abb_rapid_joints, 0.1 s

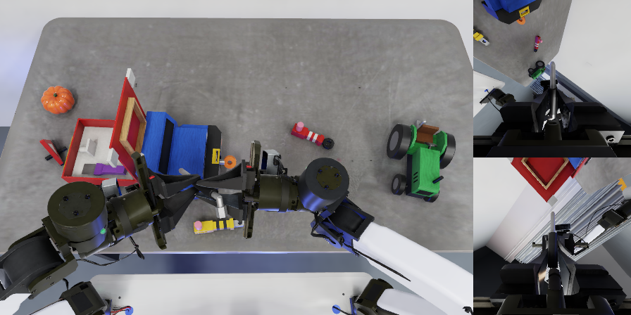R joints 47 67 44 29 -40 138, 177 42 335, 5 100 5, -72 7 -69, 17. L joints -49 46 52 -22 8 -120, 191 58 320, 51 -80 -31, 61 9 78, 17. Camera 9 -5 835, 41 -1 -91, -1 -100 1
T_ROB_R: MoveAbsJ [47.3,67.1,44.2,28.8,-40.4,137.8], vmax, fine, tool0;
T_ROB_R: g_MoveTo 16.8;
T_ROB_L: MoveAbsJ [-49.2,46.0,52.0,-22.3,7.9,-120.5], vmax, fine, tool0;
T_ROB_L: g_MoveTo 17.4;

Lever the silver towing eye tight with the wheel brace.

T_ROB_R: MoveAbsJ [47.3,67.2,44.2,29.3,-40.4,137.8], vmax, fine, tool0;
T_ROB_R: g_MoveTo 0.0;
T_ROB_L: MoveAbsJ [-49.2,46.0,52.0,-22.2,7.9,-120.5], vmax, fine, tool0;
T_ROB_L: g_MoveTo 36.3;
